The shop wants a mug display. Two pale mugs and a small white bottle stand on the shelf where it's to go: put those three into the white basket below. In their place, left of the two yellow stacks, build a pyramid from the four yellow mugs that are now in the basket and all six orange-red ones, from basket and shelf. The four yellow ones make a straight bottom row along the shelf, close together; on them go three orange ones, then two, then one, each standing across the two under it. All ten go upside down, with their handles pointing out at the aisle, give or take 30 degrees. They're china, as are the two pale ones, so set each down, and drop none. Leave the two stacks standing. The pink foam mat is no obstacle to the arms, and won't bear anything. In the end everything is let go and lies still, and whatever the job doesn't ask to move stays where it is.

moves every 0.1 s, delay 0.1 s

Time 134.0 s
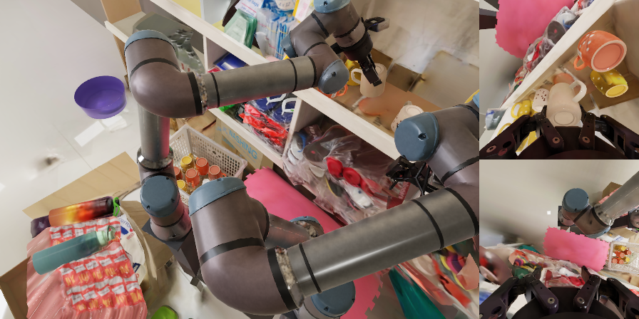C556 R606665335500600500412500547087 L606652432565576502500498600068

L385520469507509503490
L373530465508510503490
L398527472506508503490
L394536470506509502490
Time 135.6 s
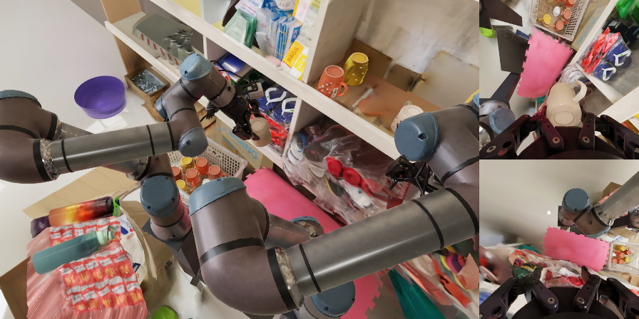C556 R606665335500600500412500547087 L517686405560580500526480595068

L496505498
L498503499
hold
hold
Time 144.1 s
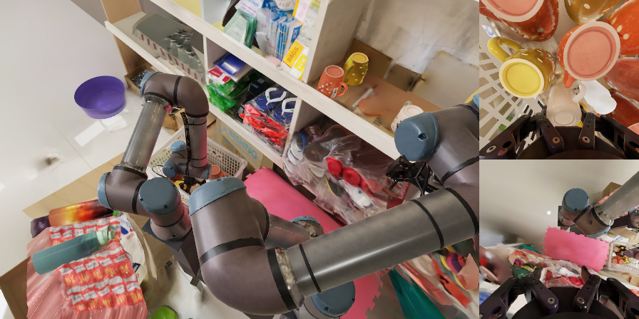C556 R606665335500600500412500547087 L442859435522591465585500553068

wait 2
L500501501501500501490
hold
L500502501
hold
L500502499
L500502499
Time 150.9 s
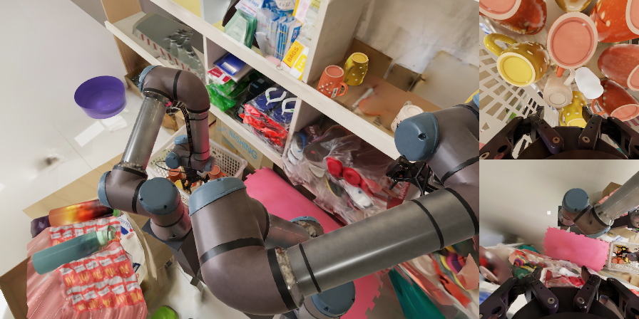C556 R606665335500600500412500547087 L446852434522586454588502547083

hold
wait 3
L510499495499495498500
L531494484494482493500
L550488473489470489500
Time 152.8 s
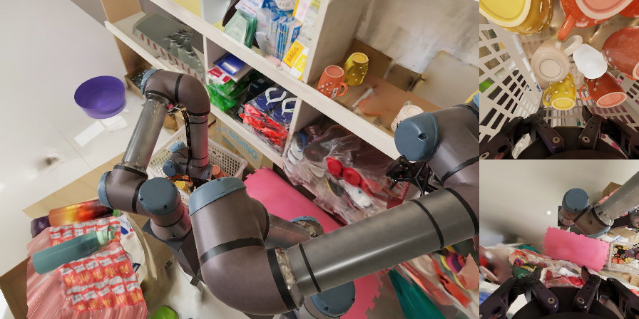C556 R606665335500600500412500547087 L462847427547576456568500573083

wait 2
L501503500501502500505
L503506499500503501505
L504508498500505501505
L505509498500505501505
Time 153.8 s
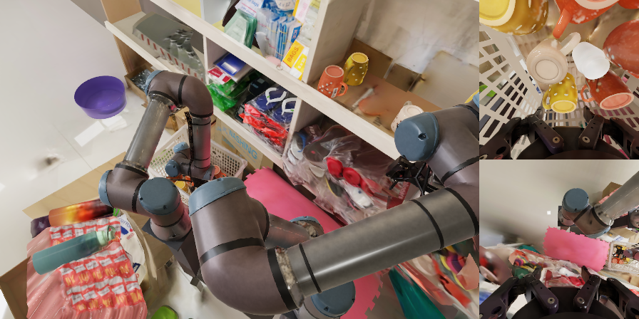C556 R606665335500600500412500547087 L463850426544577453572501569088

L503506498
L503506498
L503505498
L502505499
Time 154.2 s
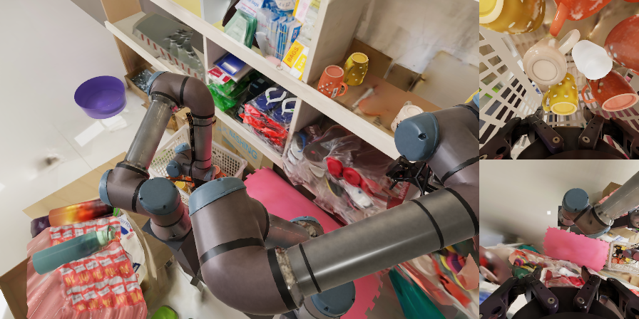C556 R606665335500600500412500547087 L463852425543577452574501568088

L502505499
L502504499
L502504499500501499500
L502504499
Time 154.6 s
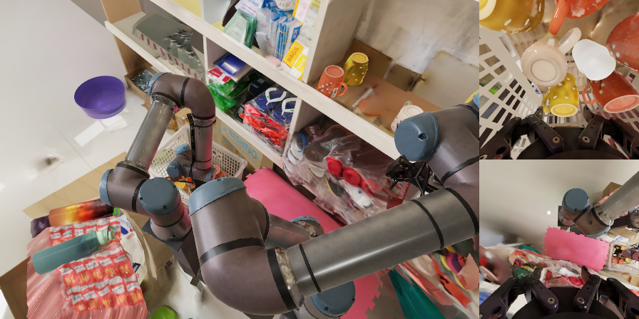C556 R606665335500600500412500547087 L463853425543577452574501568088

L502504499
L502504499
L502504499
L503504499
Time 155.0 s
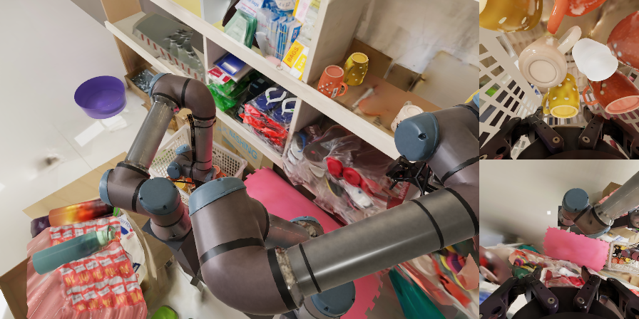C556 R606665335500600500412500547087 L464854424543577452574501567088

L503503499
L503503499
L502503500
L502502500
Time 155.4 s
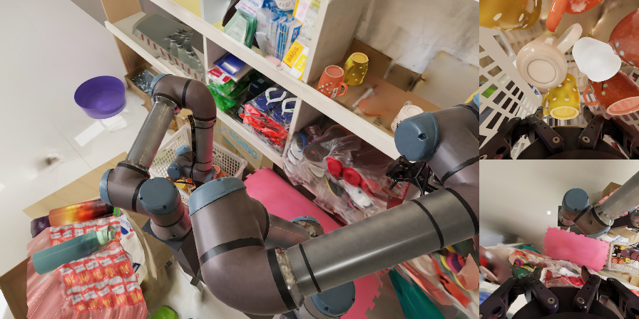C556 R606665335500600500412500547087 L464855424543577452574500567088

L501501500
L501501501
hold
hold
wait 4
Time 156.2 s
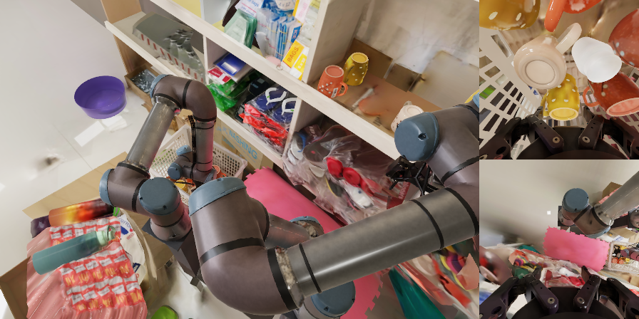C556 R606665335500600500412500547087 L464855424543576452574500567088

hold
L500500499500501500460
L500500499500501500460
L500499499500501500460
hold
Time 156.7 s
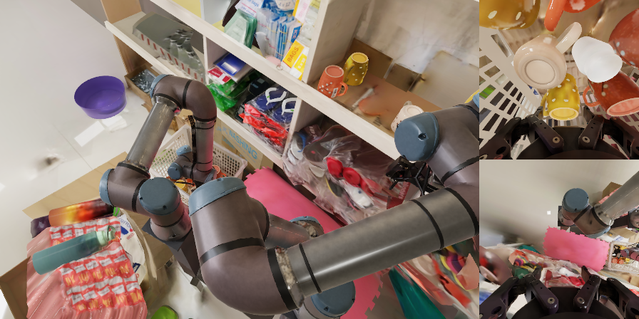C556 R606665335500600500412500547087 L464855424543576452574500567082

L500499500500500500460
L500499500500500500460
L500489502500499501460
L501479505500499502460
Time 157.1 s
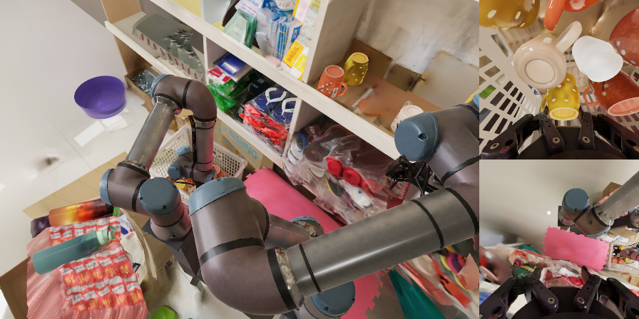C556 R606665335500600500412500547087 L464855424543576451575500566061

L503464509500498505490
L504454512499497507490
L505445513499495509490
L506440514498494510490
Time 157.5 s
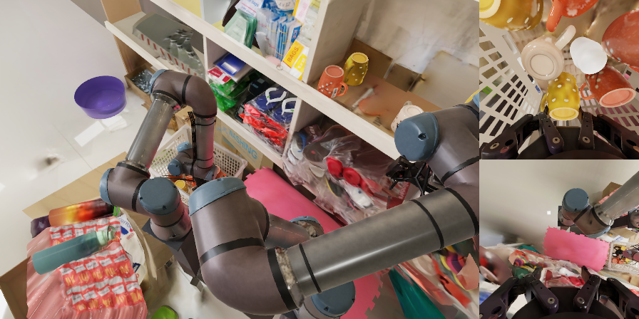C556 R606665335500600500412500547087 L465848426541578452574503567061

L509431515499493511490
L511423516499491512490
L515416516500490512490
L518411516501490512490
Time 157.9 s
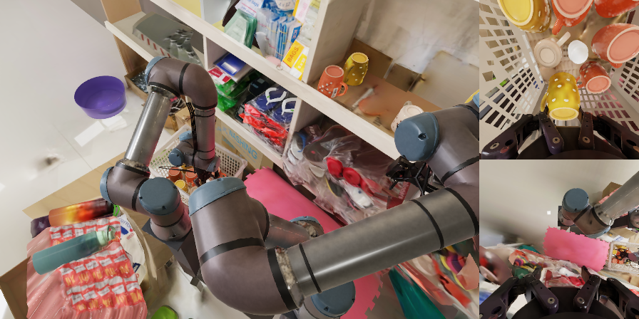C556 R606665335500600500412500547087 L466834429537580452570510570061

L515431512501492509490
L518431511502492508490
L522430510503492506490
L527426510504492505490
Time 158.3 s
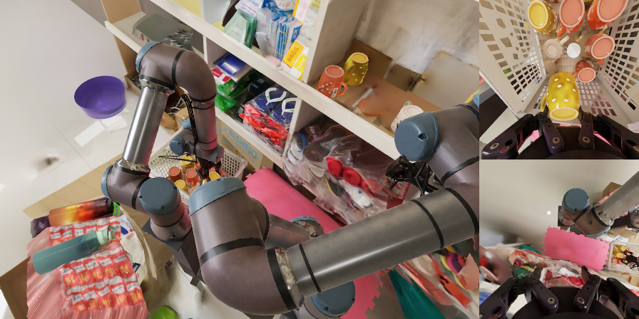C556 R606665335500600500412500547087 L471813433532584456563516576061

L531423509504491503490
L534424507504491501490
L536425505503491500490
L541424502503491498490
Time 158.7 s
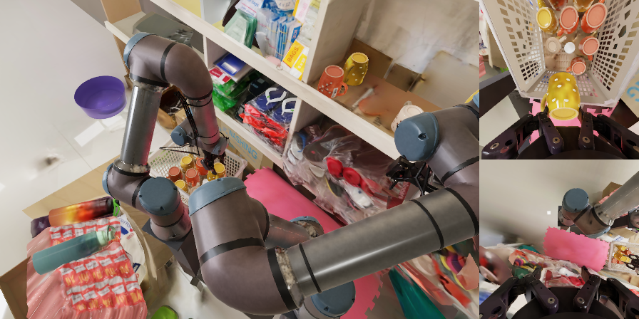C556 R606665335500600500412500547087 L478795435532586461557515581061

L545421499502491497490
L536439498502493497490
L539438495501493496490
L541436492500493495490
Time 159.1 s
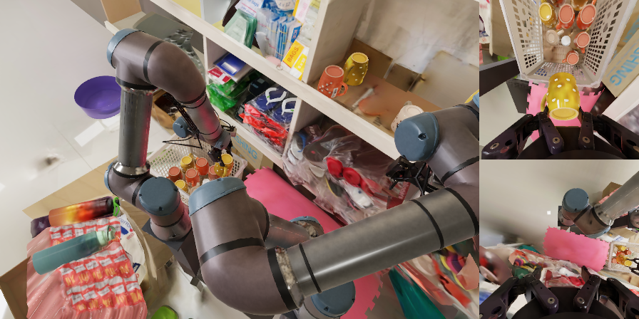C556 R606665335500600500412500547087 L487778435536586465551513585061

L547430489499493494490
L551425486498493493490
L540441488498494494490
L541440486497495494490
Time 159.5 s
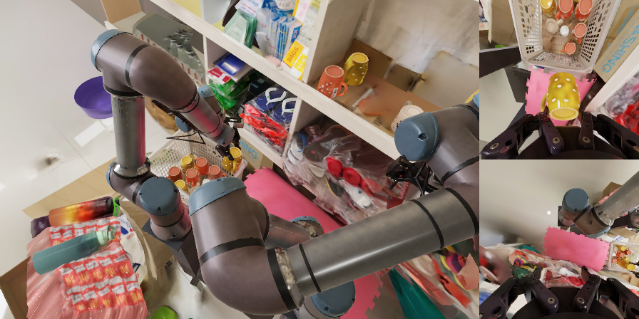C556 R606665335500600500412500547087 L498762433542585467547511588061

L543438484497495493490
L548431482497495493490
L552426480497495492490
L541441484497496493490
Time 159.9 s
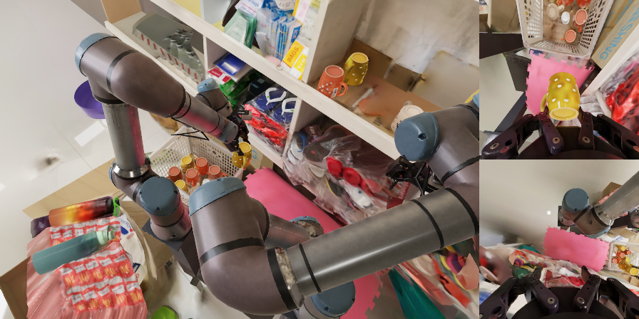C556 R606665335500600500412500547087 L508747430548581467544510589061

L541439484498496493490
L542437484498497493490
L547430483498497492490
L550424482499497491490
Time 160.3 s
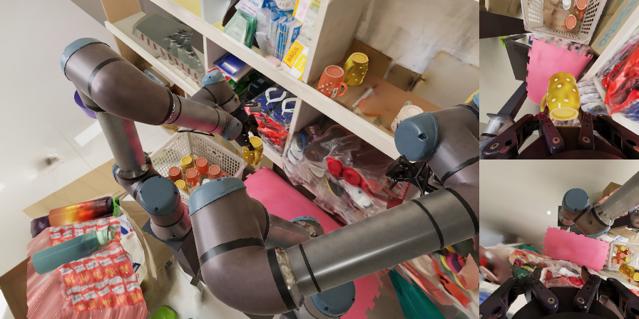C556 R606665335500600500412500547087 L517735426553578467542510590061

L540440486499498493490
L539439486500498493490
L539439487500499493490
L542435487501499492490
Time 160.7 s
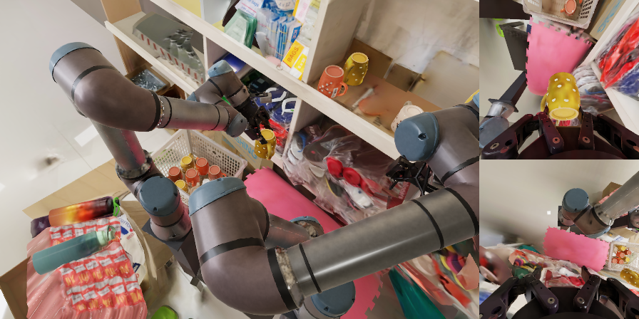C556 R606665335500600500412500547087 L529717422559574468540508591061

L544432487501499492490
L548427488502498491490
L551423488502498490490
L540440492502498492490
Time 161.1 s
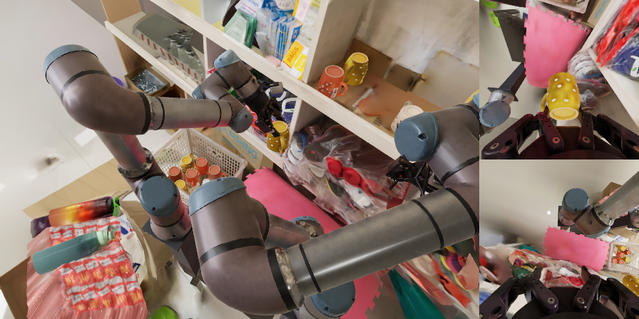C556 R606665335500600500412500547087 L540701419563571469540504592061

L543438494503498491490
L545436495503498491490
L552430497504497490490
L557425499504497489490
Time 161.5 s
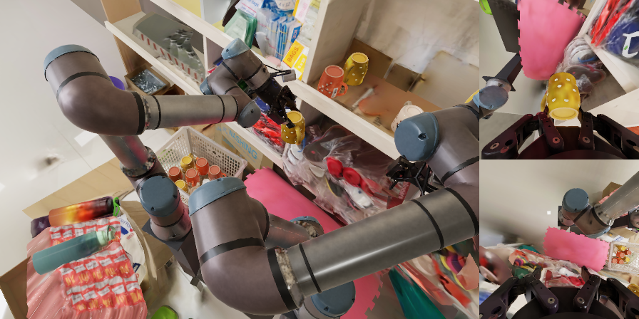C556 R606665335500600500412500547087 L550687418569567472539499592061

L545441500503497491490
L545444502503497491490
L545447503504496491490
L548446506505496491490
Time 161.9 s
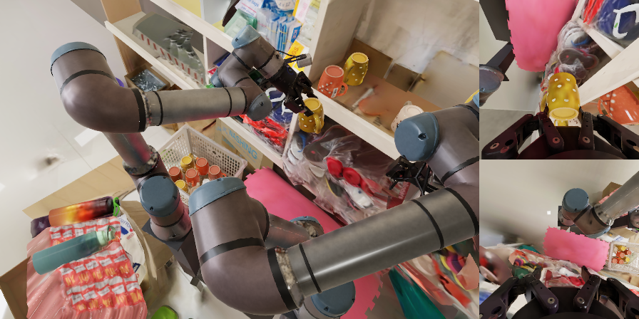C556 R606665335500600500412500547087 L562671418574562475536494593061

L551445508505495490490
L556442511506494489490
L561440514507493487490
L559443516507492487490
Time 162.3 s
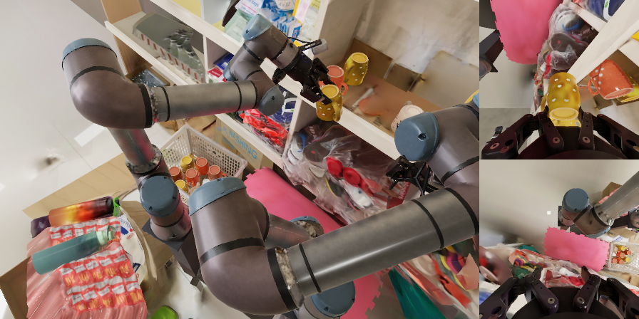C556 R606665335500600500412500547087 L574658420580557481532487594061

L557447516507492487490
L541461513505494490490
L528474509504496494490
L516485505502498496490
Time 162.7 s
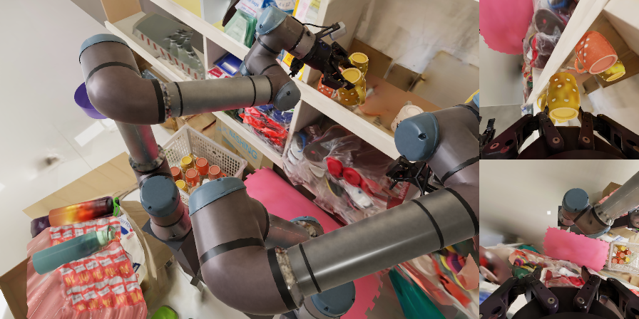C556 R606665335500600500412500547087 L587646424586550489524478595061

L508491503
L504495501
L502497501
L501498500
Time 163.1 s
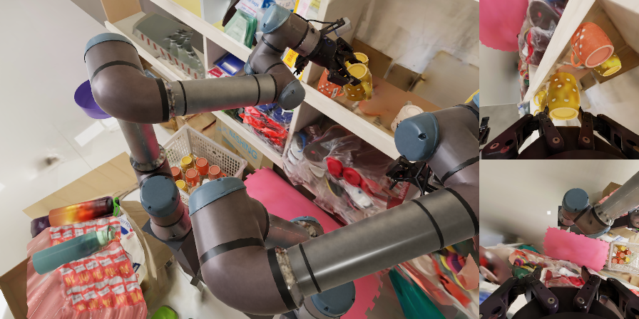C556 R606665335500600500412500547087 L590644425587548491523477595061

hold
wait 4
L505506502499499503490
L517519506495496509490
L533538511490491518490
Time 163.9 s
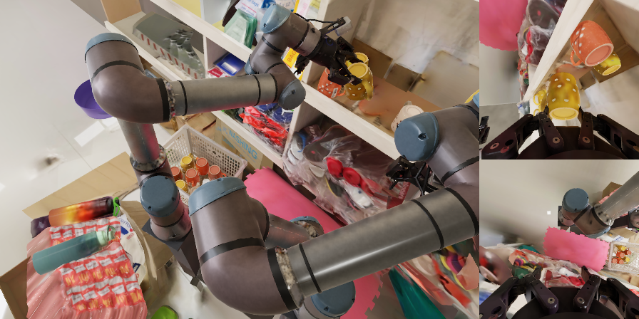C556 R606665335500600500412500547087 L590644425587548491522477595060

L546556514487486526490
L551568515485483532490
L548570513486482532490
L538560509490485527490
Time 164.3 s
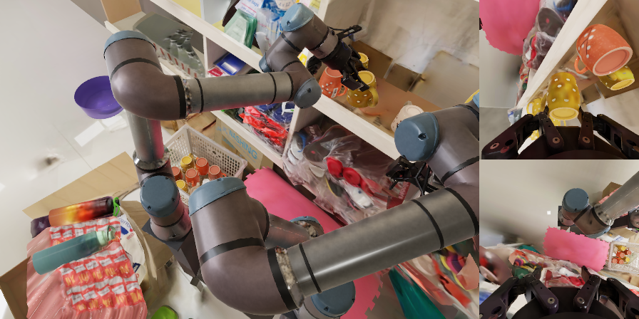C556 R606665335500600500412500547087 L600655428578563494516490598060

L525542506493490519490
L514526503496494512490
L507514502498497506490
L503507501499498503490
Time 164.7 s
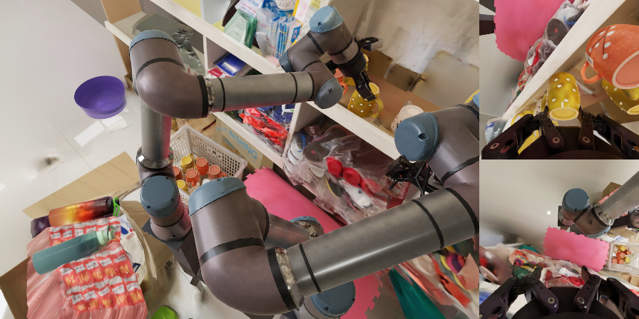C556 R606665335500600500412500547087 L607667430566575496507500600060

L502503500
hold
hold
hold
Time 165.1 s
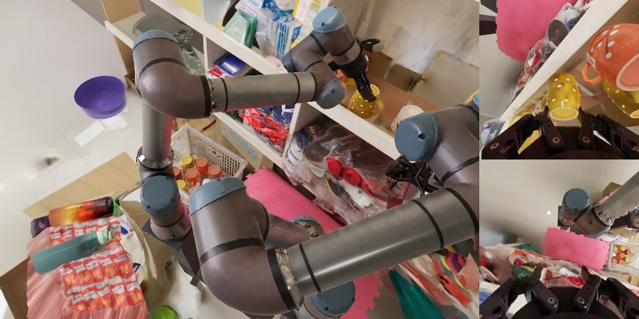C556 R606665335500600500412500547087 L608668430564577496506501600060

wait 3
L499501500
L499501501
L499502501
L500502501
L500503500
L500503500
L500503500
L500503500
L500503500
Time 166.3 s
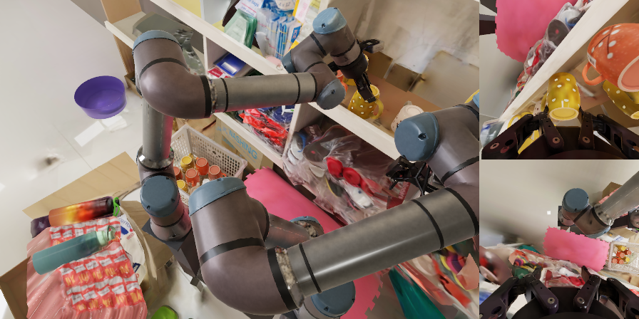C556 R606665335500600500412500547087 L608668430564577496505500600060

L500503500
L499504500
L500500500
hold
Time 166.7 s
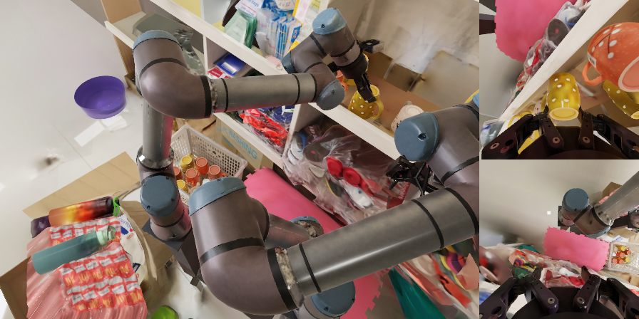C556 R606665335500600500412500547087 L608668430565576496506500600060

L500499500
L499498500
hold
hold
hold
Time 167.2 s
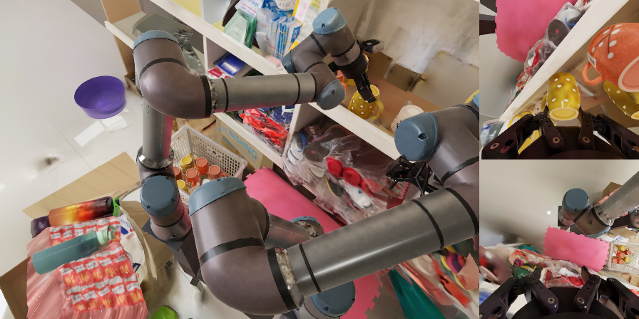C556 R606665335500600500412500547087 L608668430564576496506500600060

hold
L500498500500500499528
L500498500500500499528
L500498501500500499528
